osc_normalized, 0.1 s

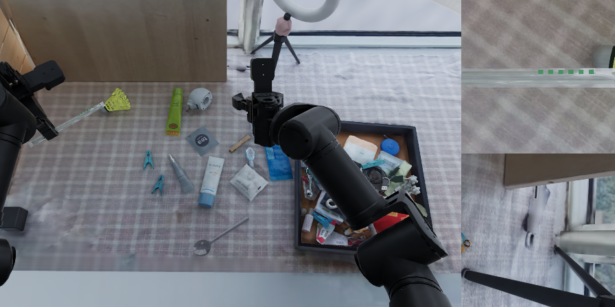R 690 -84 83, 71 5 -70, 7 -100 0, 75. L 582 456 80, 11 8 -99, -80 -58 -13, 11. Camera 155 3 863, 42 -2 -91, -1 -100 2

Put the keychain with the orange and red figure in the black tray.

[0.015, 0.005, -0.025, 0.000, 0.000, 0.000, -0.41, 0.000, 0.000, 0.000, 0.000, 0.000, 0.000, 1.00]
